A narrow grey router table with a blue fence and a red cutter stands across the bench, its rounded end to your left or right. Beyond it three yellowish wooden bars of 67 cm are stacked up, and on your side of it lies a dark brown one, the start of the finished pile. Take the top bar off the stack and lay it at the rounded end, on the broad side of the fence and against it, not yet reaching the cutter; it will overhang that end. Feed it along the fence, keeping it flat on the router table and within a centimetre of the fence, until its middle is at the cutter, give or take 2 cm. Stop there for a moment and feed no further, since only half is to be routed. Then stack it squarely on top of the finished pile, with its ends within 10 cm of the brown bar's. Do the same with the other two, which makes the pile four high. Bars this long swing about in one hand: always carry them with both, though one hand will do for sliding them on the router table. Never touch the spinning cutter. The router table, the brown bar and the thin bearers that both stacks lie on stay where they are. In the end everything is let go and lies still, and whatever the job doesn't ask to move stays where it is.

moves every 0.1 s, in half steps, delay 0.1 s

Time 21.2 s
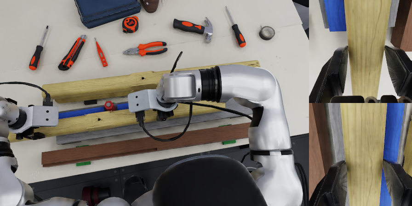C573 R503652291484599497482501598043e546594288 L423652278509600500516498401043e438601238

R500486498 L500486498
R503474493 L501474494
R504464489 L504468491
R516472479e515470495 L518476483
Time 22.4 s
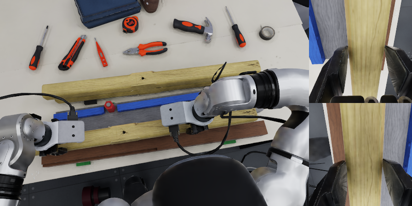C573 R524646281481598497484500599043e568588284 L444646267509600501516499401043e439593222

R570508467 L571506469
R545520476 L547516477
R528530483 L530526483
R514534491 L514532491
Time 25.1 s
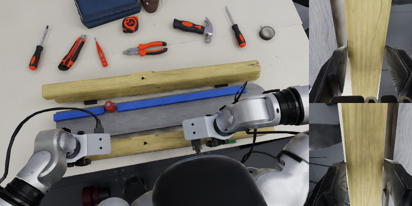C573 R536653274484599495482502598059e579591278 L455653262509600500516498401059e439593221

R500500508
R501500506
R501500504
hold
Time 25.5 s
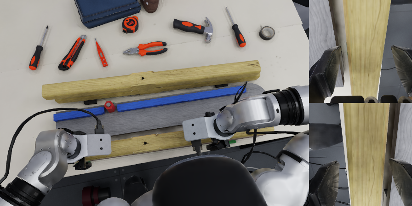C573 R536653275484599496483501599061e579590278 L456653261509600500516498401060e439593221

hold
R500500502 L500498500
R500486502 L498484500
R500472500 L500472500
R500452498 L500452500
R498440498 L502440500
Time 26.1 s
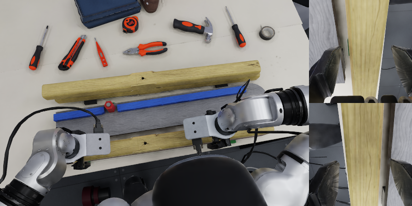C573 R536650275484599497484501599061e579589277 L455650262508600500516499401060e440592220

R498444500 L500444500
R500454500 L500452502
R500474518 L509472518499500494500
R499484538 L515484536502500490500
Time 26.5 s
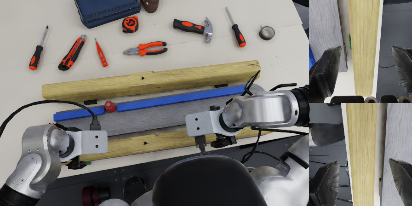C573 R536642275484599495484502599061e580585275 L456641262509600500515499401060e440592220

R497494579506500501505e497504506 L532494565504500480505
R498494606508500502505e492504509 L542494588507498475505
R498498626510500500500 L551494606508498471500
R500498635510500500500 L550492612508494469500
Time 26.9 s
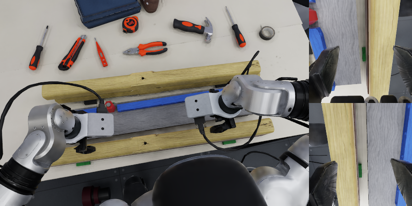C573 R536641287483598494485503599065e579586276 L463641273520598500512498401065e439595231

R502500637508500500500 L551490616510494469500
R504500637508500500500 L550488618510496467500
R505502623508500500500 L554490619512498468500
R507502611508502500500 L550488620512496468500
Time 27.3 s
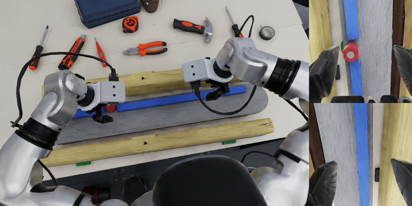C573 R535642311483598496485501599065e572589282 L474642295540592503512498401065e444601250

R503502580506502501500 L546492607512498470500
R505500558506502501500 L536494597511496474500
R504494531 L521492569510496482500
R501492516 L513494549509498487500
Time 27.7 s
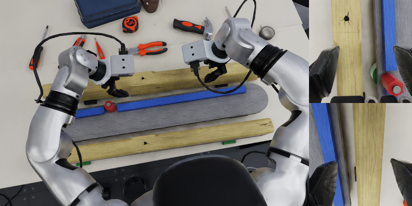C573 R536644321483598498486500599065e567592285 L482644310553584507513499401065e451605262

R498492508 L502488529507498493500
R497494504 L501488516507500497500
R495494503 L500486508
R495494503 L503486505
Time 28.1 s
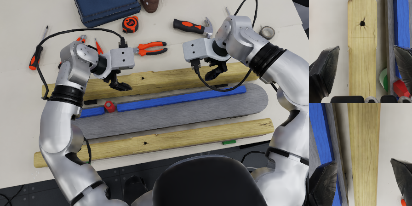C573 R536644322483598498486499599065e566592286 L482645315556582509515500401065e455607265

R495494503 L505486505
R497494504 L505486505
R498494502 L501488504
R498496502 L502492502
